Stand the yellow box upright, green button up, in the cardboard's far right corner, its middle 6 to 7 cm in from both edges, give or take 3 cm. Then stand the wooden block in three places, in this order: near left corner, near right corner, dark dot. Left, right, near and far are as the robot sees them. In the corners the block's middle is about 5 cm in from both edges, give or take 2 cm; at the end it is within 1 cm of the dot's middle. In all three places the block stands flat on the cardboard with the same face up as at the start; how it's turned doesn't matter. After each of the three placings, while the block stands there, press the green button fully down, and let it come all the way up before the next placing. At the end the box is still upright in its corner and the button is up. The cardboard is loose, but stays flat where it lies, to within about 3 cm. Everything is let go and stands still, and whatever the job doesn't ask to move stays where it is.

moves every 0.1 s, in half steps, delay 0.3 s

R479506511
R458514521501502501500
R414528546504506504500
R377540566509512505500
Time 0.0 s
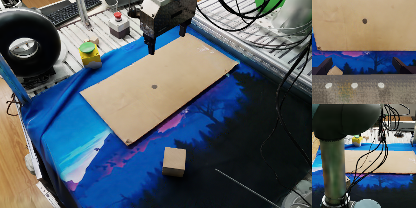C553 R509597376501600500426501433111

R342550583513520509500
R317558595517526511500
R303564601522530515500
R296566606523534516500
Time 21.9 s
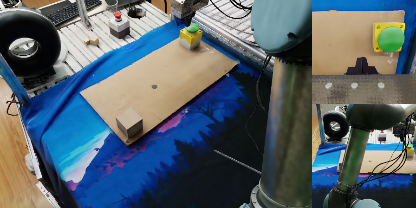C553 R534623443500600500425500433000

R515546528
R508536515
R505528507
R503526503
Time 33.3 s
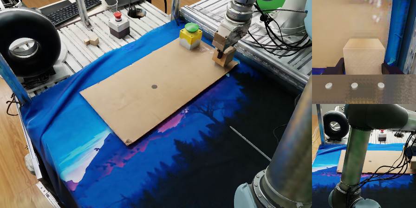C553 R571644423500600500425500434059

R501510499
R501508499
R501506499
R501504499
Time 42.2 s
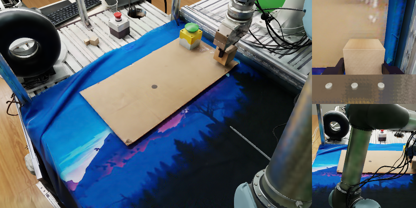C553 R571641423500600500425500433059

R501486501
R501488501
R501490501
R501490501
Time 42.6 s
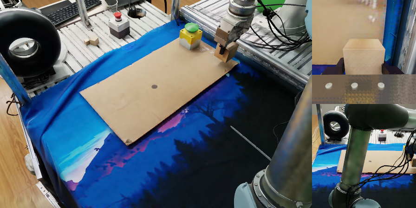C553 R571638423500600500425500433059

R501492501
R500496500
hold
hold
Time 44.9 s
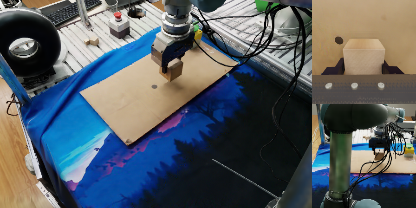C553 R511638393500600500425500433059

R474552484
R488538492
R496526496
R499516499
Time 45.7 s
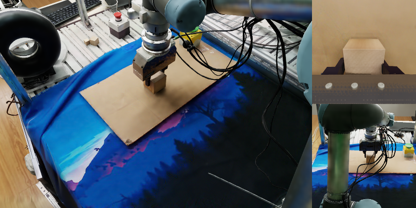C553 R501646388500600500425500433059

hold
hold
R501502499500500500523
R501502499500500500523
R501478499499500501521
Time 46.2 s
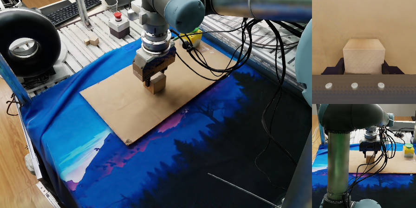C553 R501647388500600500425500434059

R500450500500500500505
R506404511
R512362525
R538354565500500500460
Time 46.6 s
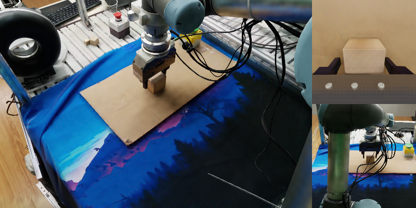C553 R501647387500600500425500433081

R561356602500500500460
R586388642500500500460
R603420671500500500460
R615454688500500500461
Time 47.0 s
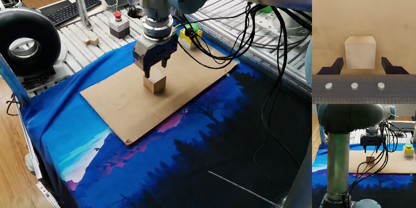C553 R503632392500600500425500433051

R621474699500500500475
R624486702500500500494
R625494703
R619502695
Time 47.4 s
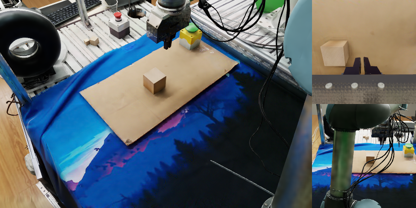C553 R515623413500600500425500433000

R613510684
R597526655
R581540627
R557548585
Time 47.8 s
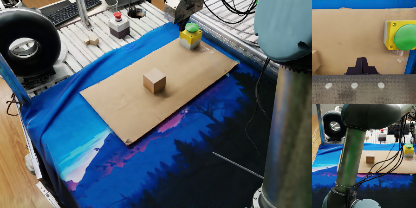C553 R529623437500600500425500433000

R536552552
R520542529
R511532515
R506524508
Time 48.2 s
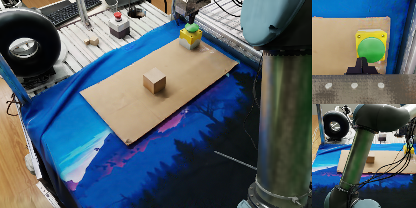C553 R538628451500600500425500433000

R503520503
R503514503
R503510500
R503506500
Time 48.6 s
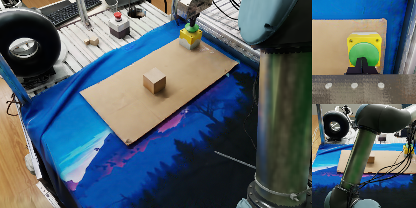C553 R539632453500600500425500433000

R503504500
R503502500
R503502497
hold
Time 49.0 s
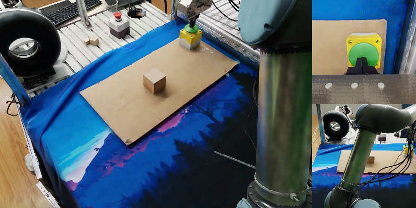C553 R539633453500600500425500433000

R503502497
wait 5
R503478497
R503454497
R506418479499500501540
R508386461500500500540
R513386436501500501540
R514394417501500501540
R515418419501500501540
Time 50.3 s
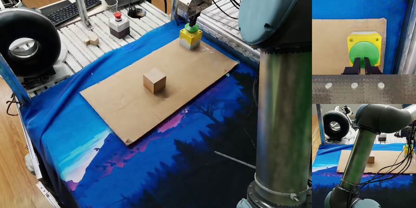C553 R539628452501600499425500433028

R513440424500500500540
R511460447500500500540
R507474466500500500527
R505484480500500500513
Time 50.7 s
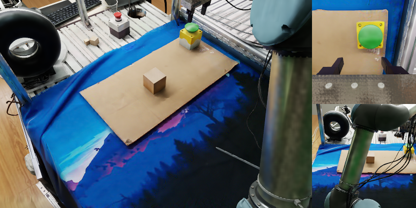C553 R541617443500600500425500433084

R502488489
R503492494
R503494497
R501496499
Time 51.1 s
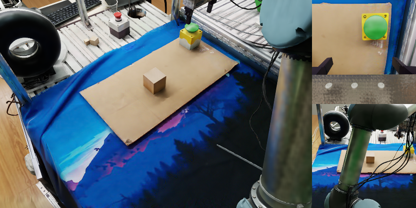C553 R541614439500600500425500433110

hold
hold
hold
hold
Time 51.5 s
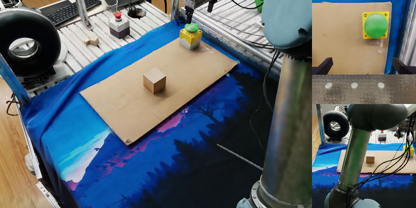C553 R542613438500600500425500433110

hold
hold
hold
hold
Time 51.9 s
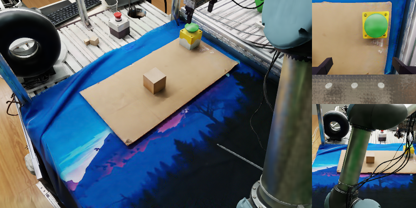C553 R542613438500600500425500433110

hold
hold
hold
hold
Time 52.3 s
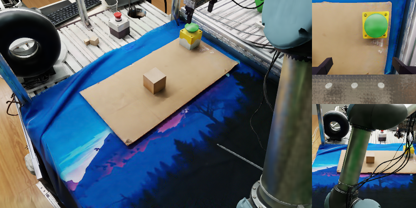C553 R542613438500600500425500433110

hold
hold
hold
hold
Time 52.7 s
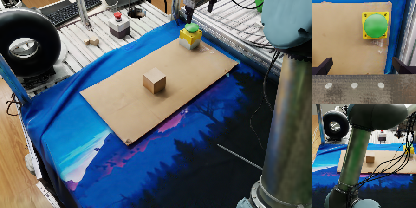C553 R542613439500600500425500433110

done
